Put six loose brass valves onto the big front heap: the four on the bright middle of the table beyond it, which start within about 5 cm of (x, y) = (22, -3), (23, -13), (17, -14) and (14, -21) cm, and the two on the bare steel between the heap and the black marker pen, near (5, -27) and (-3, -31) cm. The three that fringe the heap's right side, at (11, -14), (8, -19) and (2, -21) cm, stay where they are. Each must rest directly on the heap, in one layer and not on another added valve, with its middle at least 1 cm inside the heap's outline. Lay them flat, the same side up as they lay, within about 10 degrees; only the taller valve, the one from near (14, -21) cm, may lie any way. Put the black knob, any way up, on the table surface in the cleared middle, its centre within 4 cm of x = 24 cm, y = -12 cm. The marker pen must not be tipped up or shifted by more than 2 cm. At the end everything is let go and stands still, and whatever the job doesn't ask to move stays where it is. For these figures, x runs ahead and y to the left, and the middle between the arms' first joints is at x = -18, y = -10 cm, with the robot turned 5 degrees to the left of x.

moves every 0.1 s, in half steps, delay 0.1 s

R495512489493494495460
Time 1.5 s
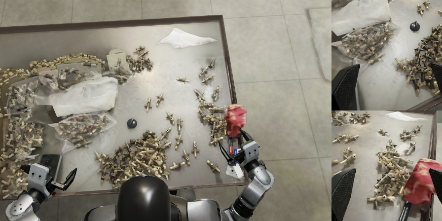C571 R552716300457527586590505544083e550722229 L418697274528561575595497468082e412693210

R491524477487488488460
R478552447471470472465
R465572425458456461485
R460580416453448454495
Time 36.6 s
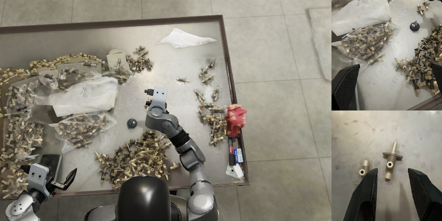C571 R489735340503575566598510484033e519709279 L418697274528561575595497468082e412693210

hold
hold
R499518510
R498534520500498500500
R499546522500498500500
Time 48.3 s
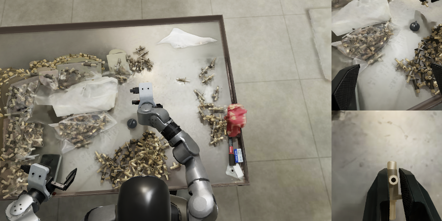C571 R478735343494575566600500510012e514700283 L418697274528561575595497468082e412693210

R461476405502438500490
R447470377502420502490
R438470361502412502490
R441480354500408500490
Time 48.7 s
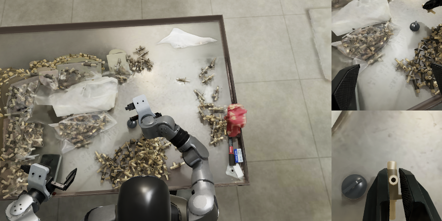C571 R472732326470575559589500545012e522706281 L418697274528561575595497468082e412693210

R444492350500408500490e507520489
R446500348498408500490e501514492
R450502351498410500490
R455504361498416500490
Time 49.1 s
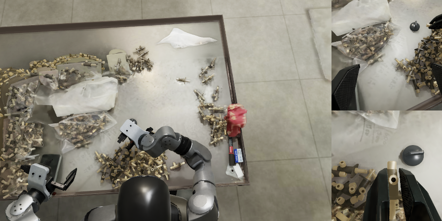C571 R461730301443574535552500586012e524708280 L418697274528561575595497468082e412693210

R462510370500422498490
R472528404500440498490e496496501
R481544429500456498490e508496503
R489550462500478500490
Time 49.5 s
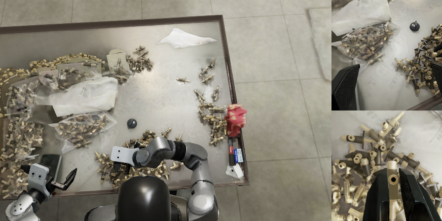C571 R455732279434575505509500600012e521708280 L418697274528561575595497468082e412693210

R491546479500490502490
R495534493
R498524500
R498512502498502502517
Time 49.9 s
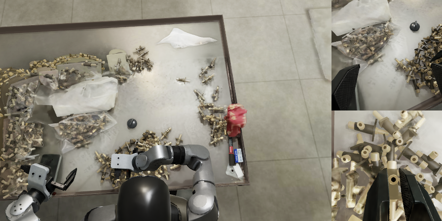C571 R453739276434575501501500600012e523709279 L418697274528561575595497468082e412693210

R498506502498502502517
R500504502498502502513
hold
hold
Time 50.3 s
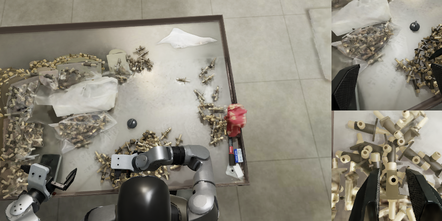C571 R453740276434575501500500600027e523709279 L418697274528561575595497468082e412693210

hold
hold
hold
hold
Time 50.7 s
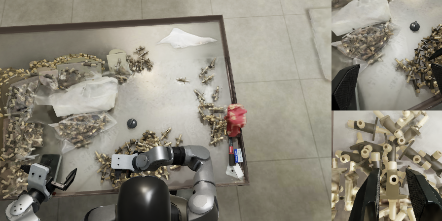C571 R453740275433575500501500600027e524709279 L418697274528561575595497468082e412693210

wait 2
R500488500
R500476500
R505460509498504498500
R506446517498506498500
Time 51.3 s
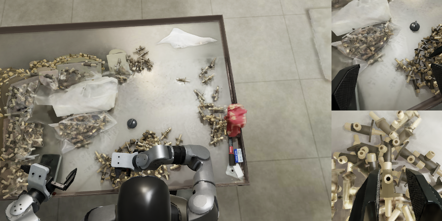C571 R453738277433575502503500600027e524708280 L418697274528561575595497468082e412693210

R517460557497520494526e507454525
R525478590495532491526e519450525
R533496627493546489514
R533508641493554489500
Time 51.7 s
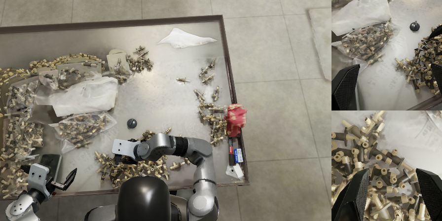C571 R457732289437577511517500599052e524702283 L418697274528561575595497468082e412693210

R535514643495552489500
R532520631497548492500
R526518596499534492500
R518514565501522494500
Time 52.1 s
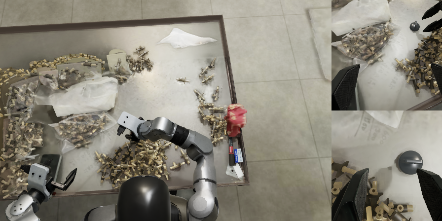C571 R462734312447581525545502589053e523697285 L418697274528561575595497468082e412693210

R508506531502510496500
R502500514
R498496504
R498496502
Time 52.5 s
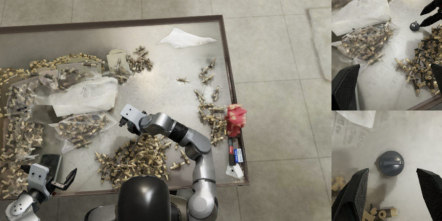C571 R464736317451582528552502586053e522696286 L418697274528561575595497468082e412693210

R500494502
R500496502
R498496502
R500496502
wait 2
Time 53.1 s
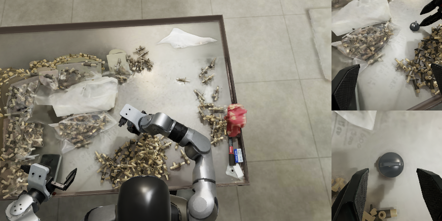C571 R463736317451582529551501586053e522695286 L418697274528561575595497468082e412693210

hold
R496518503
R489534507
R486546512
R489554511
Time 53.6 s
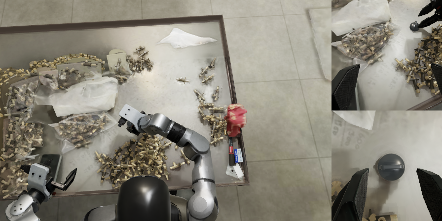C571 R462739318451582529551500586053e521696285 L418697274528561575595497468082e412693210

R495544507
R500530504
R500516502500500500460
R498508500498498500460
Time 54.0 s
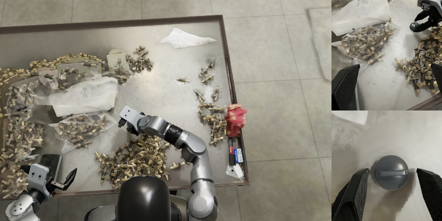C571 R461745319451582529552500585046e519699284 L418697274528561575595497468082e412693210

R498504498498498500461
R500506498498500500462
R500504498500500500462
R500494498
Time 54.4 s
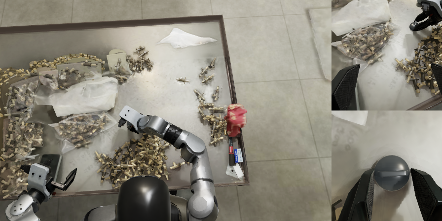C571 R461746319451582529551501586039e519698284 L418697274528561575595497468082e412693210

R500482498
R500468496
R500456500
R498462498
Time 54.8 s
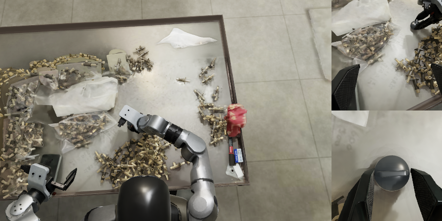C571 R462743319452583529551500586039e519697285 L418697274528561575595497468082e412693210

R496472498
R496484500
R498488502
R498492500
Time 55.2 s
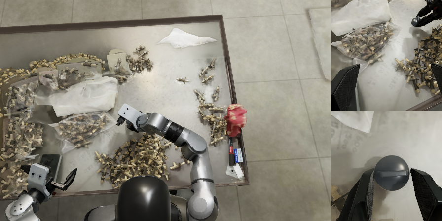C571 R461739319452583529551500586039e519695285 L418697274528561575595497468082e412693210

R498494500
R498494502
R498494502
R498494500
R500496500
hold
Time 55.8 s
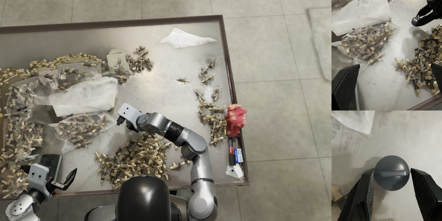C571 R461738319451582529551501586039e519695286 L418697274528561575595497468082e412693210

hold
hold
R515500510500504500490
R532498522500510500490
R573498549498522500490
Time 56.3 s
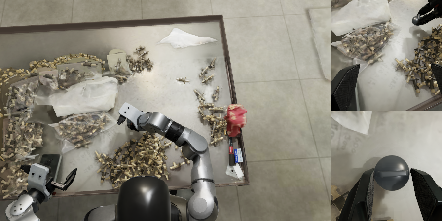C571 R463738320452582530553500585039e521695286 L418697274528561575595497468082e412693210

R602500569498532500490
R621516583498538500490
R620532585500538500490
R598540571502532500490
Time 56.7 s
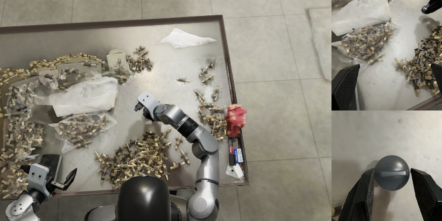C571 R481739332458583537568502573039e528694286 L418697274528561575595497468082e412693210

R578540554502524498490
R545530530502512498490
R526522517502506496490
R508514503500500496516
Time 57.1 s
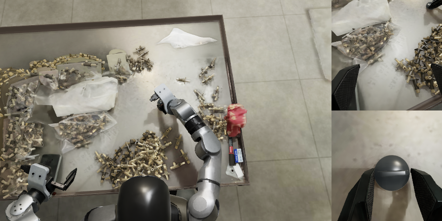C571 R492744341463582543578502563039e530695285 L418697274528561575595497468082e412693210

R506510501500500496516
R504506500500500498513
R504506500
R504504500
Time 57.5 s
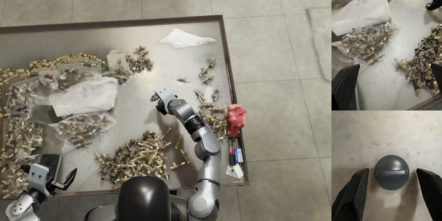C571 R492745341463582544578502563053e530695285 L418697274528561575595497468082e412693210

R504504500
R504504500
R504504500
hold
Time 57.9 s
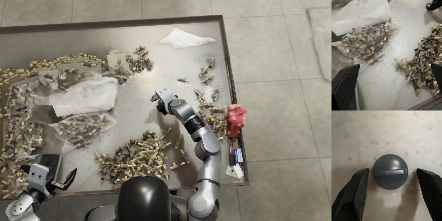C571 R493746341464582544578501563053e530695285 L418697274528561575595497468082e412693210

hold
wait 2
R500480500
R500462500
R504428499
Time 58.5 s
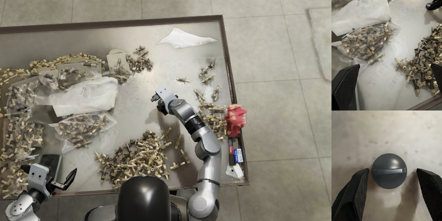C571 R493745341464583544578500563053e530694285 L418697274528561575595497468082e412693210

R508406497
R532430488
R551462480
R547484482
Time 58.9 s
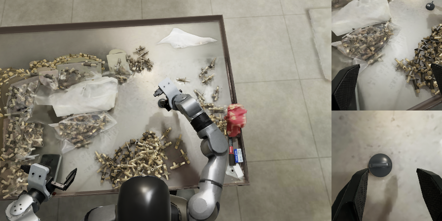C571 R499732341465583545578499562053e535688285 L418697274528561575595497468082e412693210

R530490484
R509494489
R500494496
R494494497
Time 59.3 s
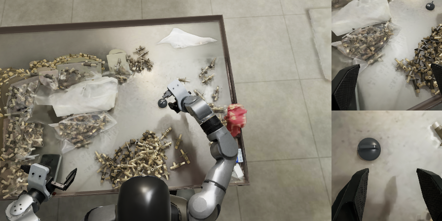C571 R505732339465583544578499563053e541688283 L418697274528561575595497468082e412693210

R498494500
R498494500
R498494500
R498496500
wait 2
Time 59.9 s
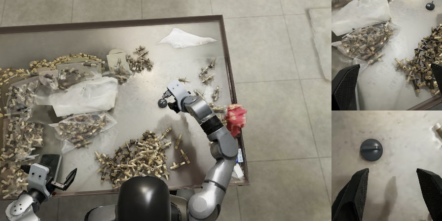C571 R504731339464582544578500563053e541688283 L418697274528561575595497468082e412693210

hold
hold
hold
hold
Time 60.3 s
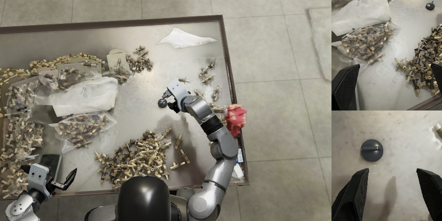C571 R504731339464582544577501563053e541688283 L418697274528561575595497468082e412693210

hold
hold
hold
hold
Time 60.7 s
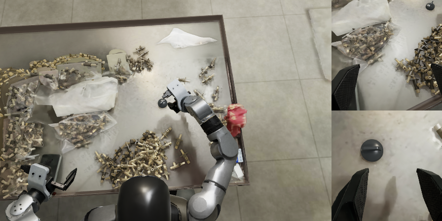C571 R504731339464582544578501563053e541688283 L418697274528561575595497468082e412693210

hold
hold
hold
hold
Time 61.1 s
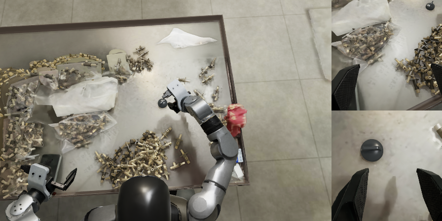C571 R504731339464582544578501563053e541688283 L418697274528561575595497468082e412693210

done
